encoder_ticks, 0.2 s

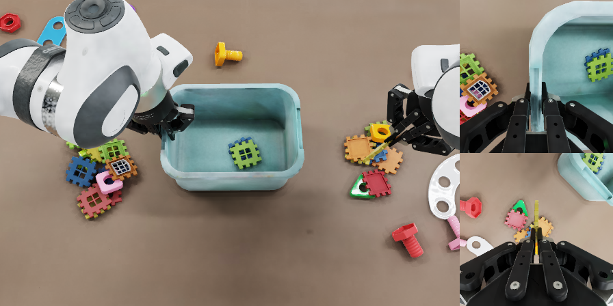R joints 5 -12 5 -130 18 119 -131, 468 -257 180, -2 24 -97, 72 67 16, 5. L joints -20 4 -12 -124 -7 131 -28, 489 130 101, 1 -12 -99, 7 -99 12, 14. Camera 150 0 856, 38 2 -93, 6 -100 1
2110,1909,2104,568,2254,3400,559,5,1821,2090,1913,640,1970,3536,1729,14

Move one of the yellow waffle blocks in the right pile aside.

2095,1995,2115,641,2214,3368,683,46,1821,2090,1913,640,1970,3536,1729,0
